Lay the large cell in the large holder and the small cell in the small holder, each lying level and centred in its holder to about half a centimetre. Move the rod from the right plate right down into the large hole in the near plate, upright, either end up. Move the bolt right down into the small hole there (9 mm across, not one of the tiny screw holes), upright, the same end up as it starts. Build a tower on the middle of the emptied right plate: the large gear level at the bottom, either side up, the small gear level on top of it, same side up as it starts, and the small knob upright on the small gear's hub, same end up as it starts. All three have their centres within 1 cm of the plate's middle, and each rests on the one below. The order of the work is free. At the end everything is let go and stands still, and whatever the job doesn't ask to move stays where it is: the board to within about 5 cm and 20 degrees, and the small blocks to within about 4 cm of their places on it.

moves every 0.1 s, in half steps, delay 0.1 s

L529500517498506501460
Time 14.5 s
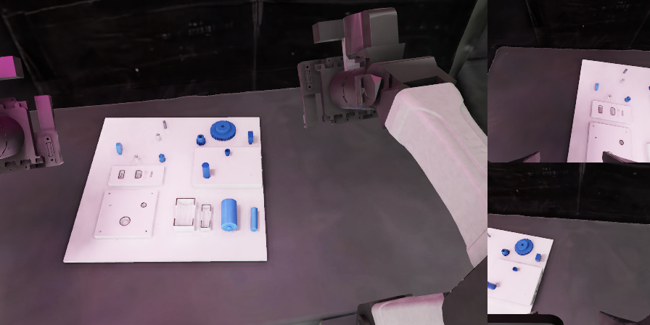C551 R536624379483564575597500522072 L415625354485568572598501519074

L558500533494514501460
L591502551489522502468
L607512559484524500490
L615524559477524501508
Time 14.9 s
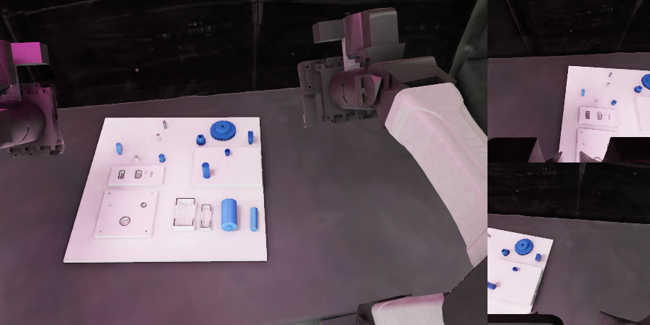C551 R536624379483564575597500522072 L425622361492567574600502509025

L620526558475524502500
L625526561475526502500
L629524560474528504500
L629552560474528504500
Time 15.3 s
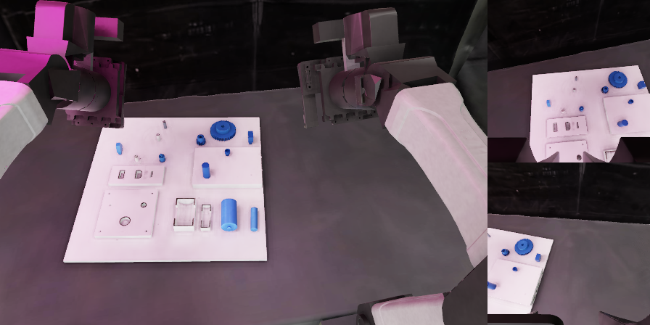C551 R536624379483564575597500522072 L446622374504572569600503491027

L628582556472528506500
L624622550470528505500
L622642550469528507500
L610652545474528506500
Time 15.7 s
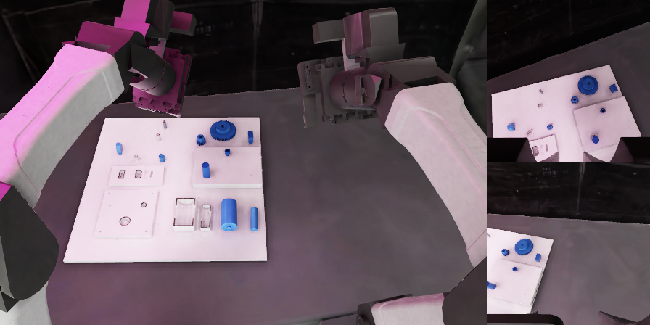C551 R535624379483564575597500522072 L468631386513578562597503475027

L601650543479526503500
L578632533485522503500
L564612532492518500500
L546584523496514499500
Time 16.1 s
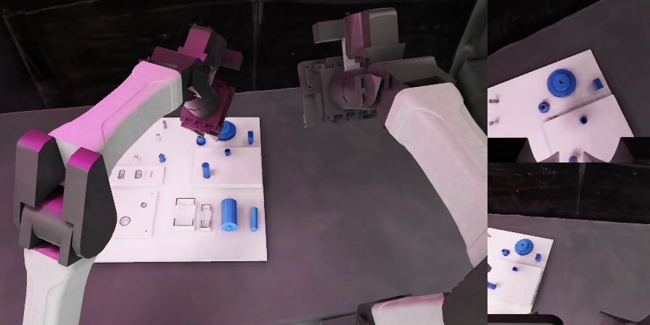C551 R536624379483564575597500522072 L483656393518585549593502463027

L537564519499512498500
L525544514500508498500
L518536509500506498500
L516532504
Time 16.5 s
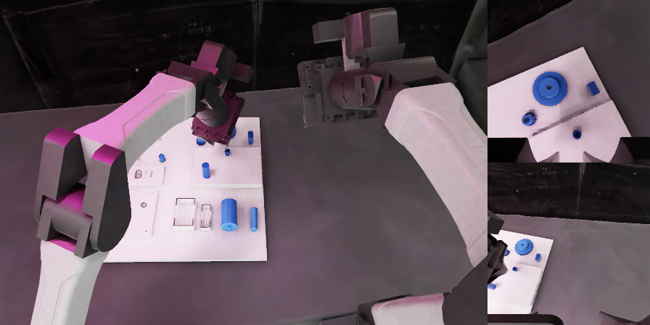C551 R536624379483564575597500522072 L486661395520585549592501461027

L513532499498506501500
L510536494495506503500
L509536490493506502500
L507538489493504502500
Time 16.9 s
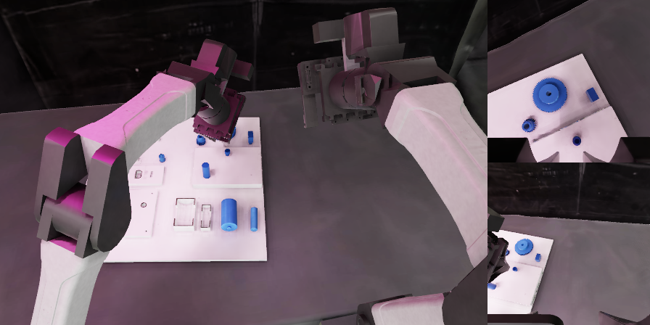C551 R536624379483564575597500522072 L487660397521583551592501460027

L507538489491504502500
L505538489491504504500
L503532488491504504500
L500518492495502503500
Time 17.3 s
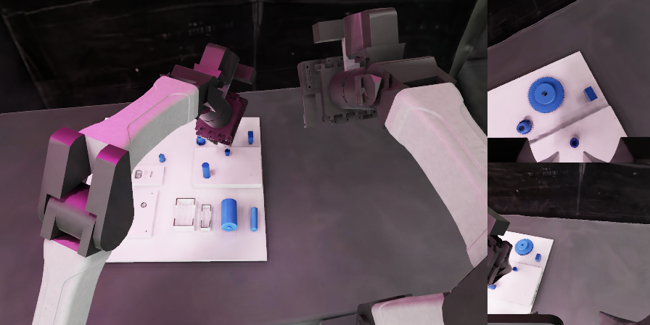C551 R536624379483564575597500522072 L488664396521584550591501459027

L498502493
L497496495
L497492497
L498490500
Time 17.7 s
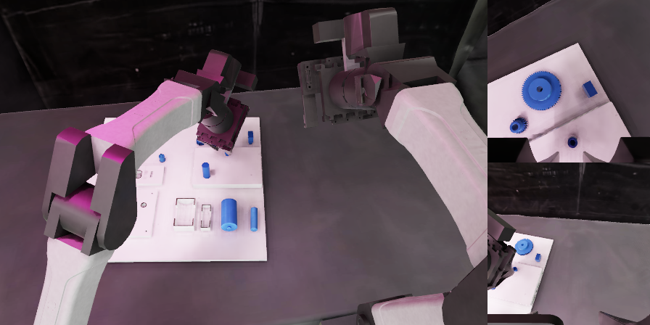C551 R536624379483564575597500522072 L488667395521586547591501458027

L498488501
L498488501
L498488501
L498490500
L498490501
L498490500
L500490502
L500490502
L500490502
L500490502
L500490502
L500494502
hold
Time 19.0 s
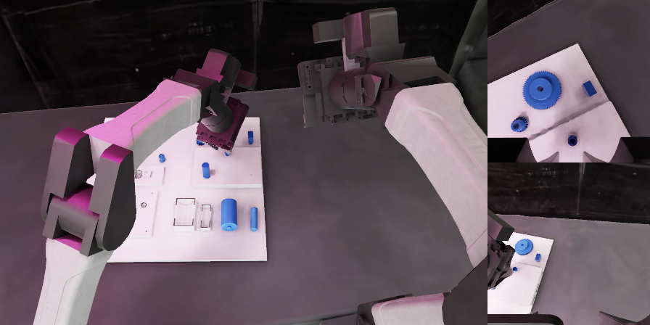C551 R536624379483564575597500522072 L488665395521585548591501458027

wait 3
L503510505
L506516510
L509520513
L511522513
L513528515
L513538515
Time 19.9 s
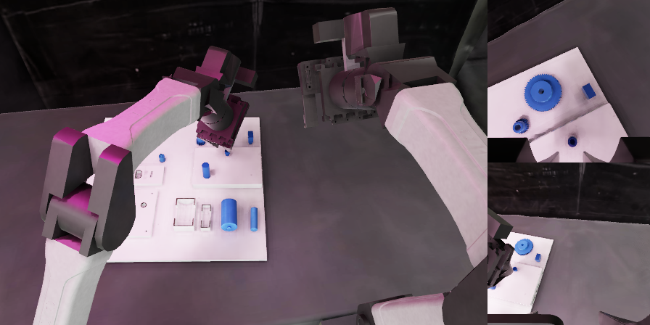C551 R536624379483564575597500522072 L488664396521585549591501458027

L513546515
L511550513
L510546511
L510538511
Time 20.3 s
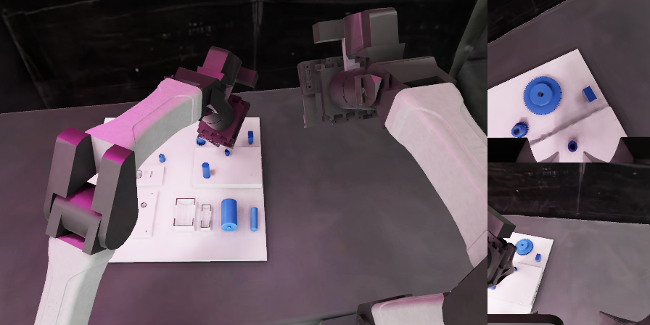C551 R536624379483564575597500522072 L489666397521585549591501458027

L510532511
L510532511
L510532511
L508530508
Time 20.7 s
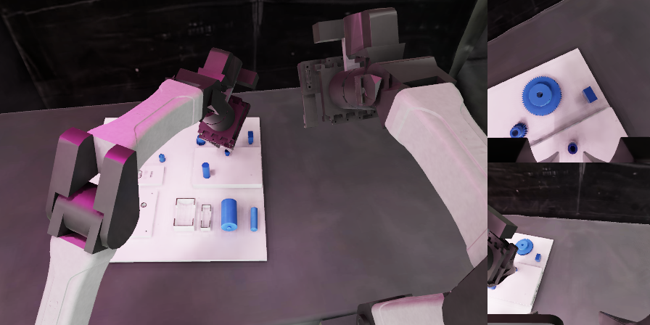C551 R536624379483564575597500522072 L489667397521585549591501458027

L507520504
L506506501
L505494503
L503492505
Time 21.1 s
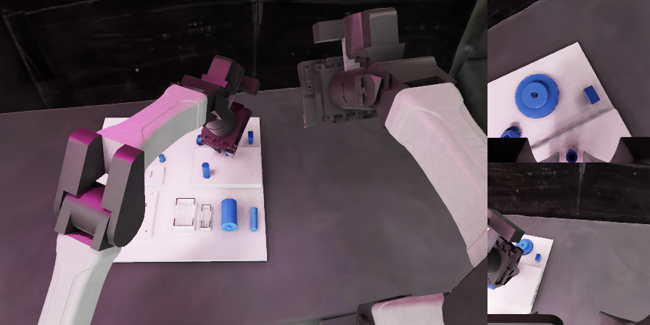C551 R536624379483564575597500522072 L490671397521586547591501458027

L501492504
L498496500
hold
L497500497
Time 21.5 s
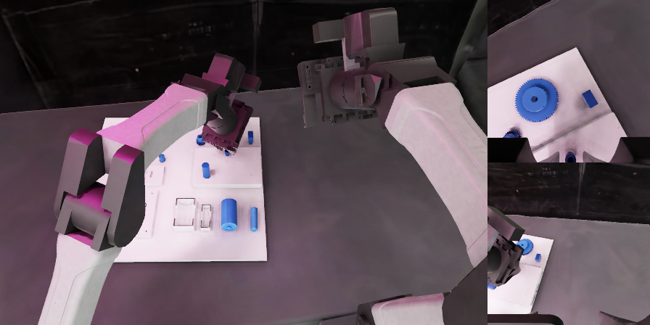C551 R536624379483564575597500522072 L490670398521585548591501458027

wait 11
L499500498498500500472
L499502498498500500472
L499500498498500500486
L499502498498500500491
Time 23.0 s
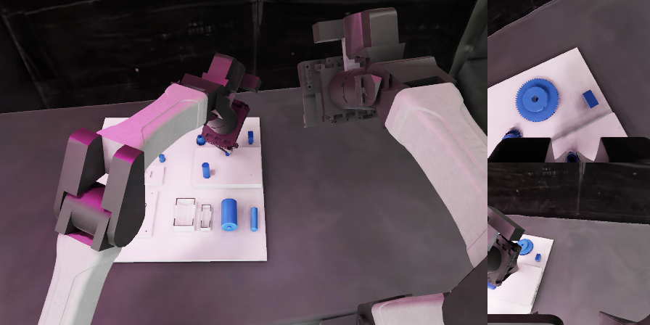C551 R536624379483564575597500522072 L490670398521585548591501458009

L499502496498500500491
L501500496498500500491
L501470496
L501438496
L500414498
L500406498
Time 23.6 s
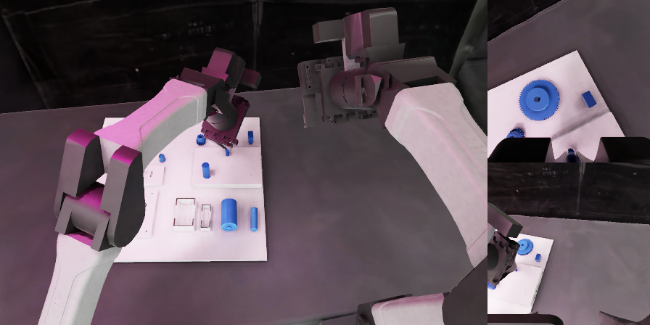C551 R536624379483564575597500522072 L490665398521585549591501458009

L469428474491496502491
L437456446480492507491
L398488412464486512491
L370478401464480512491
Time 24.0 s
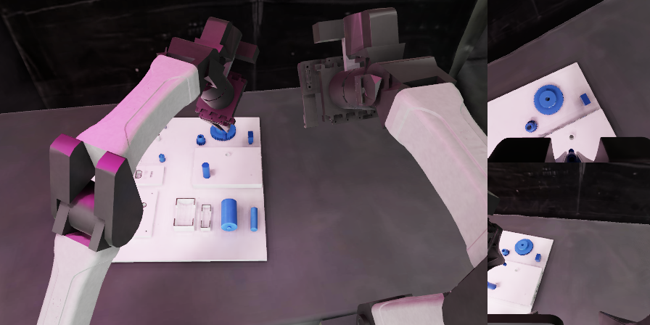C551 R536624379483564575597500522072 L487652395520586547592501460009

L355484395469476509491
L355498395473474508491
L374524408478478507491
L395544425480480505491
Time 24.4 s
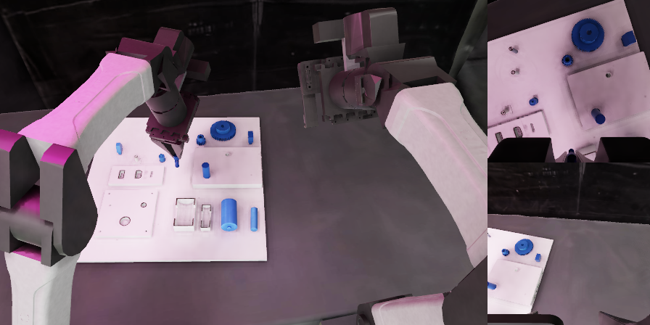C551 R535624379483564575597500522072 L463653377508595530596500473009

L425554453489486503491
L445554474495492503491
L469536499506496501491
L482520514513498499491
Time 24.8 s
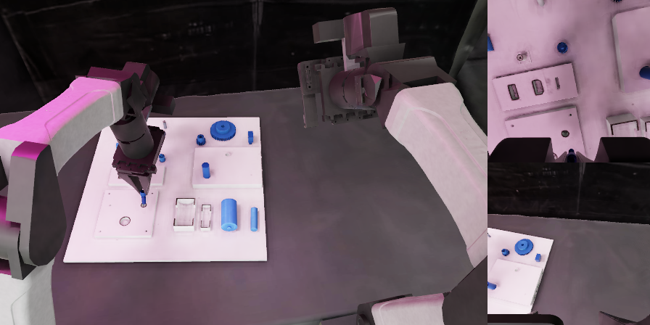C551 R535624379483564575597500522072 L448665363502599513599500483009

L492504525517502498491
L495496530517502498491
L497490528517502498491
L500490527515504499491
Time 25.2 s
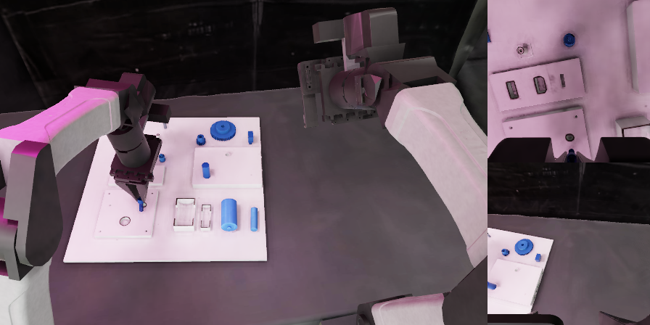C551 R535624379483564575597500522072 L448667363502599515599500484009

L499488520513504499491
L499488520510504500491
L498488518510504500491
L498488518510504500491
L498488518510502500491
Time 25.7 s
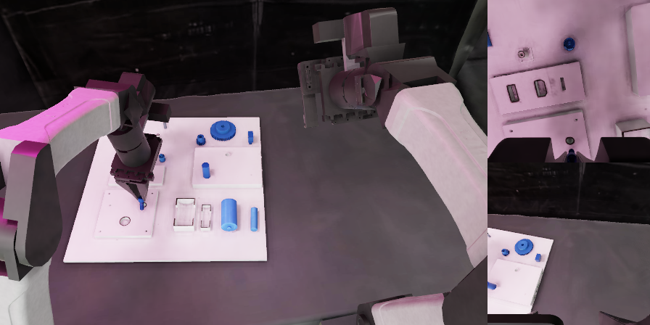C551 R535624379483564575597500522072 L448667364502599517599500483009

L499490514508502500491
L498494508
L499498504
hold
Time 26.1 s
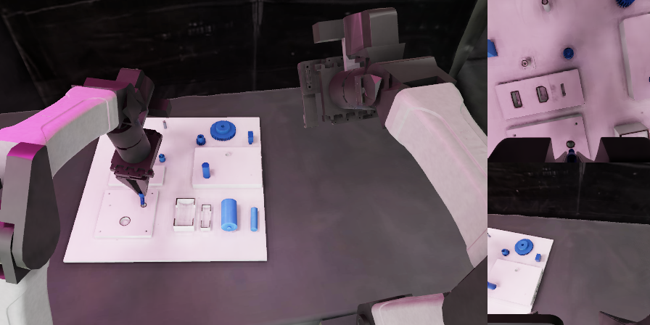C551 R535624379483564575597500522072 L448666366503598521598501482009

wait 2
L499506498
L499510498
L499514498
L499516496
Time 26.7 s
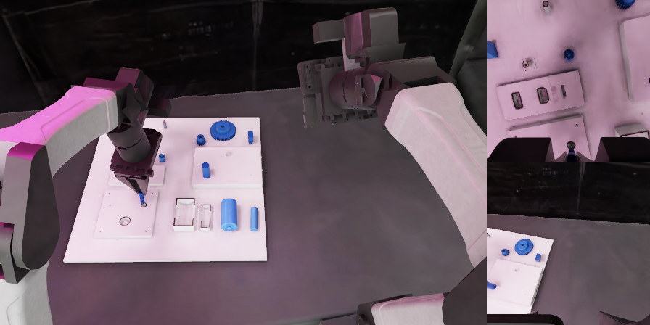C551 R535624379483564575597500522072 L448666367503598521598501482009

L499514496
L499510496
L499508498
L499508496
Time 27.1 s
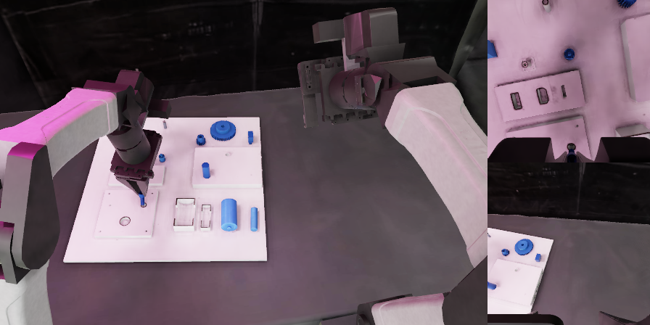C551 R535624379483564575597500522072 L448667367503598522598501482009

L499508496
L499506496
L499504498
L499504498
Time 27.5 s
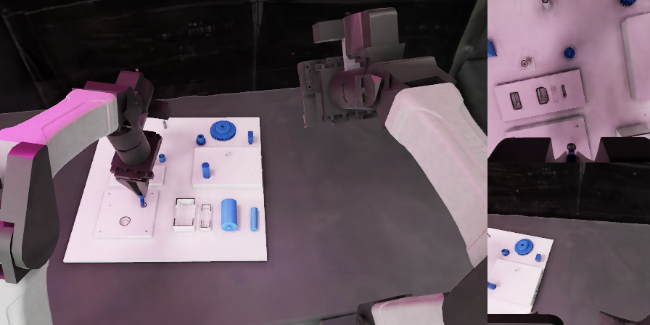C551 R535624379483564575597500522072 L448667366503598521598501482009

L500504498
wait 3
L500506500
L502508500
L502510500
L501512502
L501510502
L502508500
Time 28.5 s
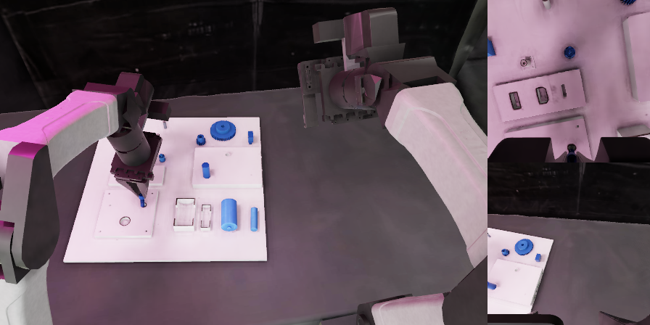C551 R535624379483564575597500522072 L448668366503598521598501482009

L502508500
L502508499
L500508498
L500508498
L500508498
L502506500
L500506500
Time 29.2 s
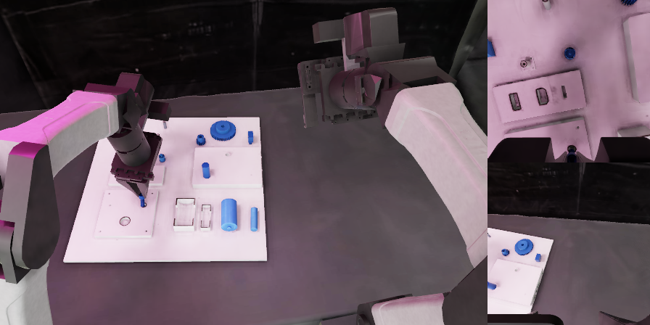C551 R535624379483564575597500522072 L448668366503598521598501482009

hold
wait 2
L501504504
L502504509
L503504513
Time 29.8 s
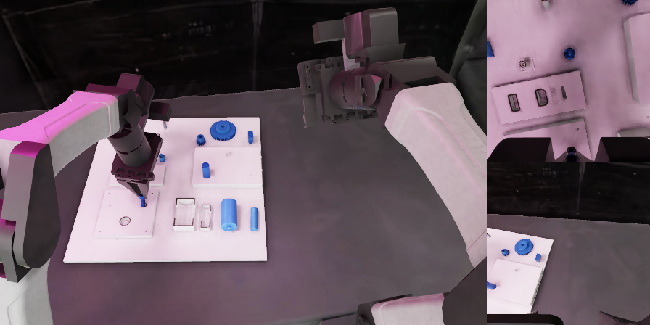C551 R535624379483564575597500522072 L448669367503598521598501482009

L503504515
L503500515
L504500519
L504502519509500498491
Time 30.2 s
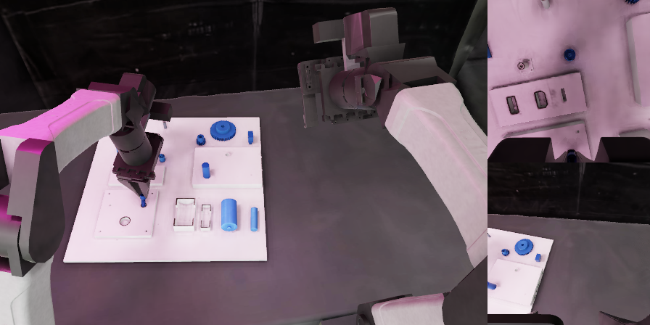C551 R535624379483564575597500522072 L448669367503598519598501482009

L504502519517500496491
L503502515530500495491
L503502513541500491491
L502504509546500490491
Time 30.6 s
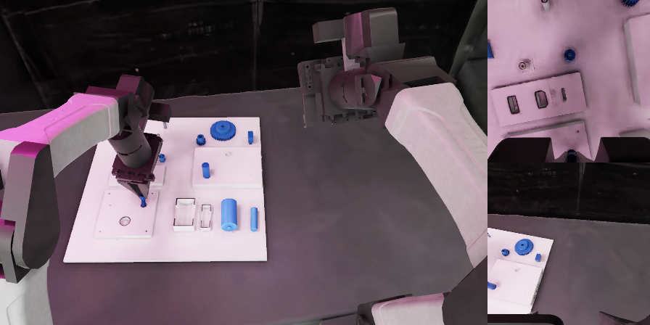C551 R535624379483564575597500522072 L448669367504597525598501482009

L501504506545500492491
L502504509532500493491
L503504505526500494491
L502504500524500495491
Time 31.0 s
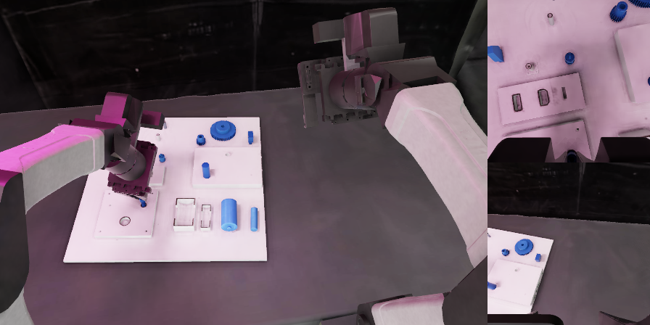C551 R535624379483564575597500522072 L447670366507590543598501483009

L501506496526500496491
L501502496519500496491
L499502498513500497491
hold
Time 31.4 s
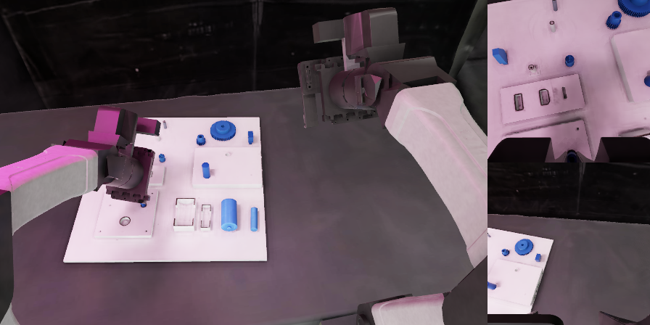C551 R535624379483564575597500522072 L447670365509584553598501483009

L500504498
L500504498
L500504498
L500504498
L500504498
L500504498
L501504496500500500519
L500504498500500500519
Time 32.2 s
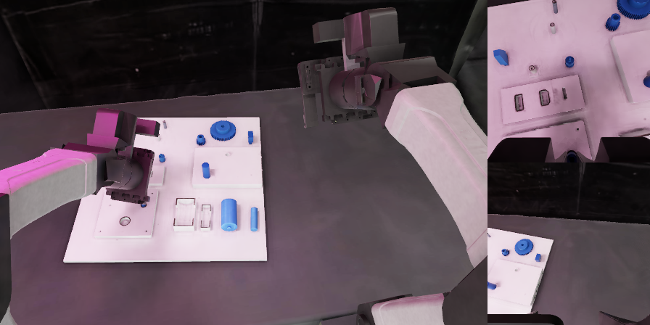C551 R535624379483564575597500522072 L447670365509584554598501483009

L500504498500500500517
hold
L502492500
L501490502
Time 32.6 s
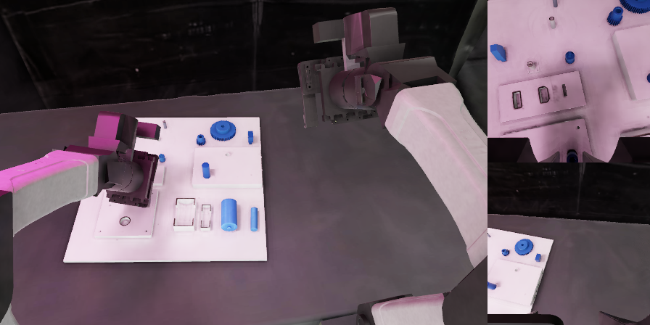C551 R535624379483564575597500522072 L447672365508584553598501483027

L501490502
L501490502
L501456502
L500420502
L508406508502502499500
L519402515502504499500
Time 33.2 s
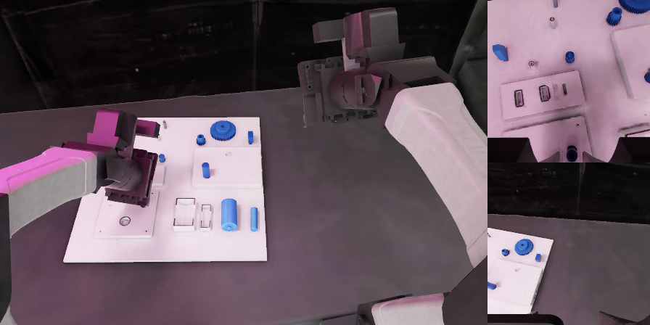C551 R535624379483564575597500522072 L447668365508585553598501483027

L548422522491510502500
L575444520478516505500
L599474526469522507505
L604506521463522509505
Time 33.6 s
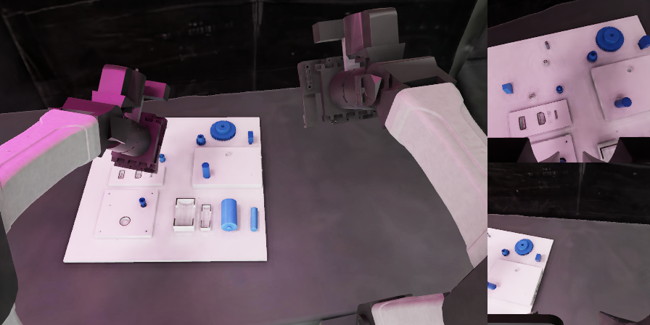C551 R535624379483564575597500522072 L456652373512583555597501477027

L591530508460520513500
L580538503460516513500
L559536496467512510500
L543530494473510508500
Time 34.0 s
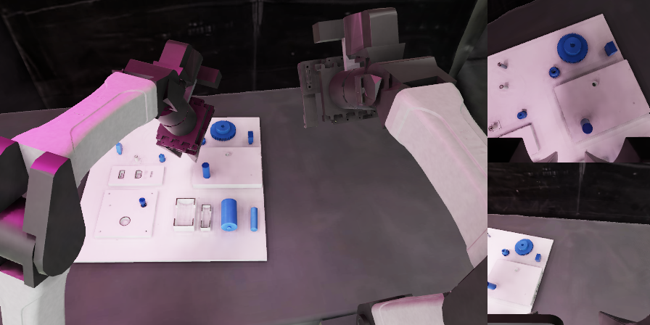C551 R535624379483564575597500522072 L473655381514590542594501465031

L522526485478506507500
L515520487485504504500
L510518486489502503500
L507514487491502502500
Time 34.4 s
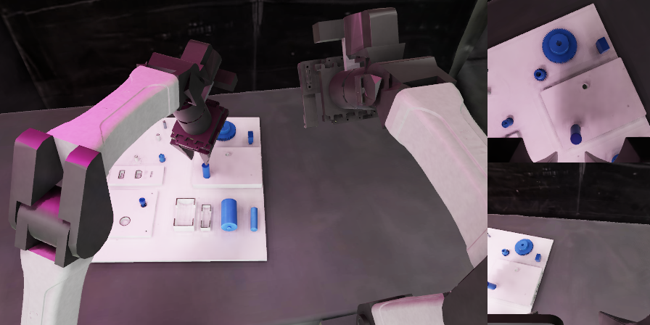C551 R535624379483564575597500522072 L476658381513593534592502462031

L506512491494502501500
L506510491494502501500
L506510491494502501500
L506512491494502501500
L506512491494502501500
L506510493494502501500
L505508495
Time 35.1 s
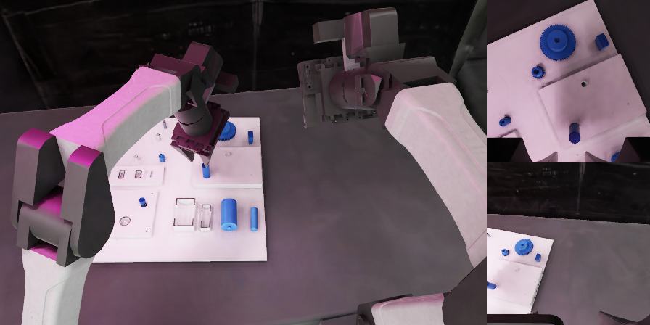C551 R535624379483564575597500522072 L477659380512594532592502462031

L504500499
L504494501
L501492502
L501496502
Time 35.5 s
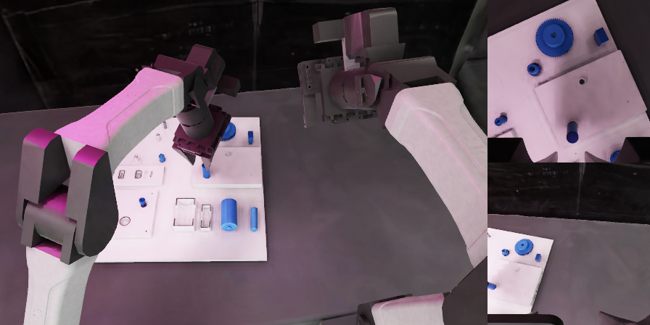C551 R535624379483564575597500522072 L477660380512594531592501461031

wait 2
L504508507
L507518512
L507520512
L507526514
L507524514
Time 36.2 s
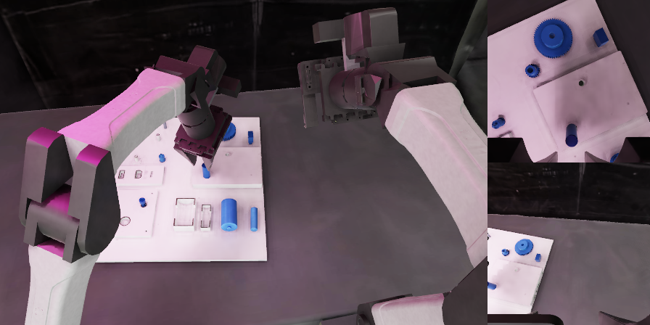C551 R535624379483564575597500522072 L477661380512595530592501461031

L508522516
L507520514
L507522514
L507522514
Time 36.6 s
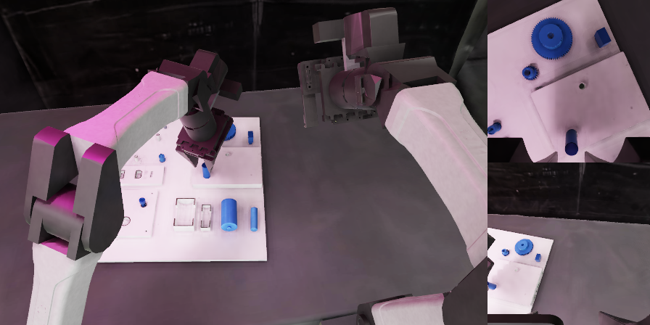C551 R535624379483564575597500522072 L478664381512595530592501461031

L507524514
L505522512
L504516507
L502512507
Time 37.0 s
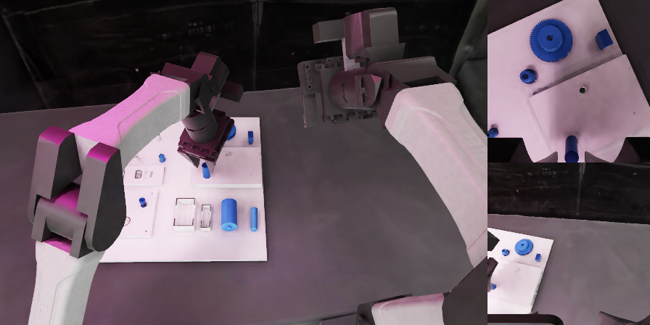C551 R535624379483564575597500522072 L478666382512594530592501461031

L503510505
L503510505
L501510504
L501510502
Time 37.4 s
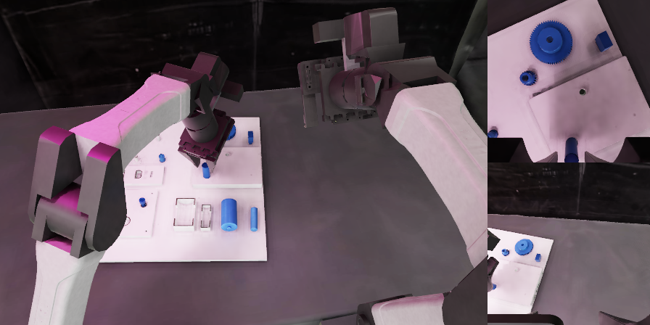C551 R535624379483564575597500522072 L479666383513594531592501461031

L500510500
L499510498
L499508496
L499506496
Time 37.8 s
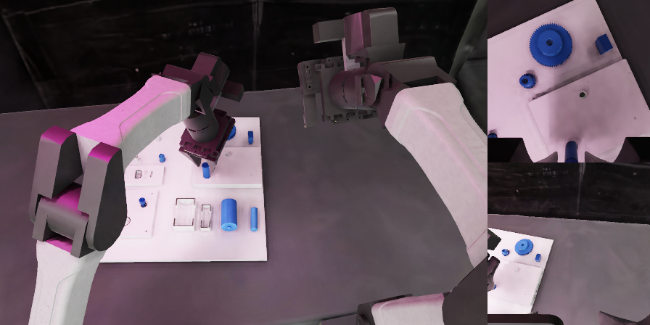C551 R535624379483564575597500522072 L479667383513594532592501461031

L499502498
hold
hold
hold
L499500498498500500468
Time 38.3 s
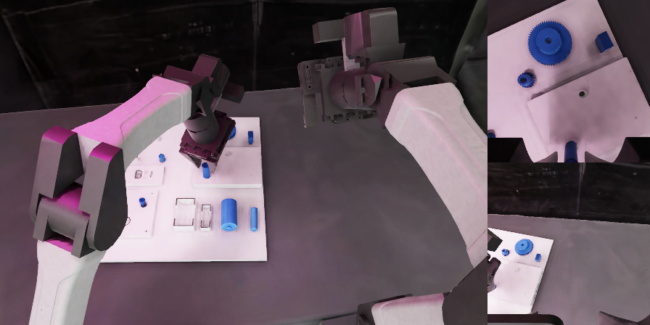C551 R535624379483564575597500522072 L479667383513594531592501461031

L499500498498500500468
L499500498498500500483
L499500498498500500488
L499500498498500500488
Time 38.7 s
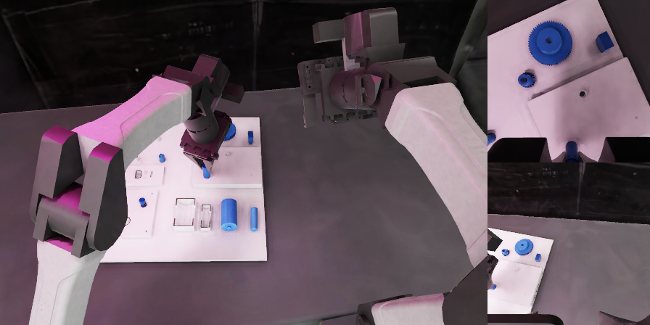C551 R535624379483564575597500522072 L479667383513594531592501461012

L499500498498500500488
L499472498
L499444498
L498422500
L499408498
L470418478495494503490
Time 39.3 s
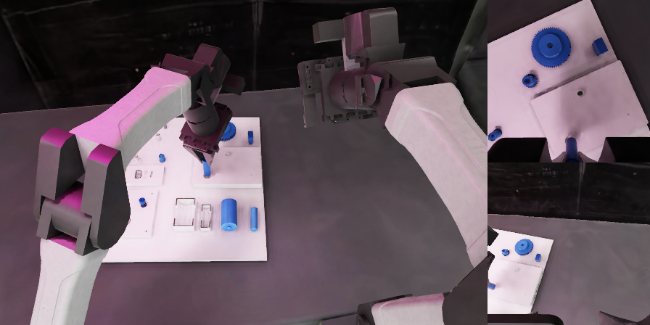C551 R535624379483564575597500522072 L480660384513594531592500461012

L439432454486488505490
L402454427475480508490
L375448414473474508490
L358458408477470509490
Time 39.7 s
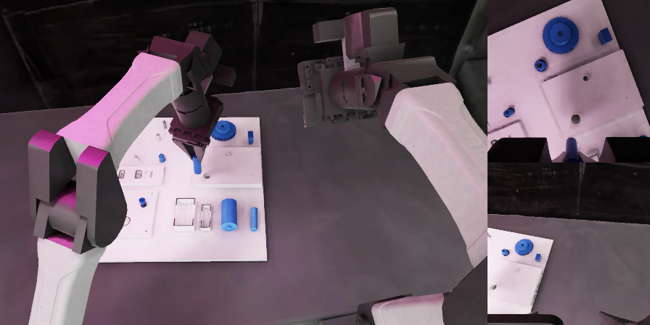C551 R535624379483564575597500522072 L472655378509597523594499465012

L358474406480470507490
L376500417484474506490
L393518431486478505490
L422526456495484505490
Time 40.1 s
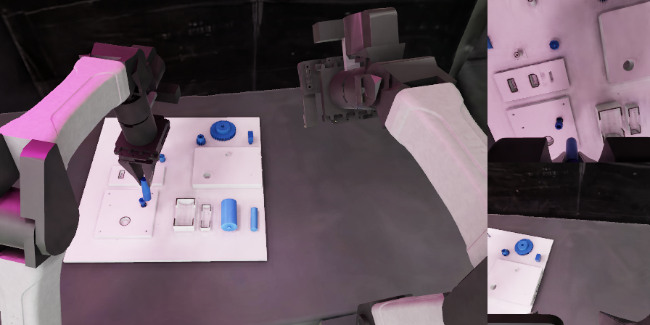C551 R535624379483564575597500522072 L450656362502600505598499482012

L442526478503490503490
L465512500512496503490
L477502511516498502490
L485490521520502501490
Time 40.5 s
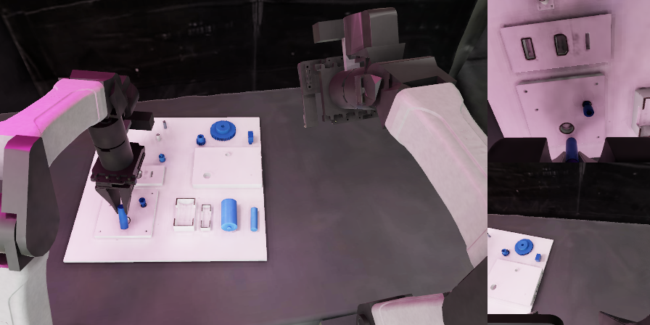C551 R535624379483564575597500522072 L441664354500600495600499491012

L489486520518502500490
L491482520518504502490
L491482520516502502490
L491482520516502502490
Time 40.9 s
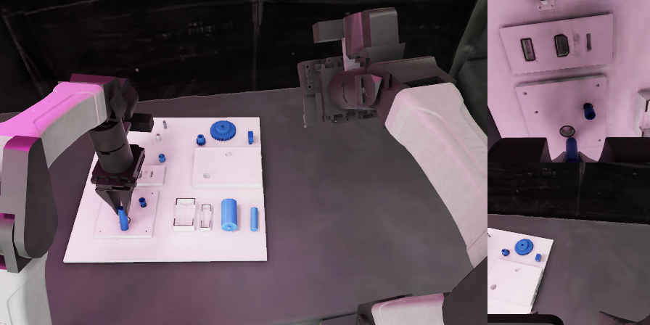C551 R535624379483564575597500522072 L441665354500600496600499491012

L491482520516502502490
L491482520516502502490
L491482520516502502490
L492482517514502501490
L492484508510502502490
L494490501
